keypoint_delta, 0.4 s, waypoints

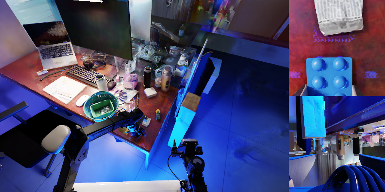R 223 751 303, -4 27 96, -100 -4 -3, 88. L -47 826 406, 18 96 21, 76 0 -65, 47. Camera 839, 1 76 65, 100 -1 0

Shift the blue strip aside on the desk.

R500500500504500500495500500 L504488494485502507506502488
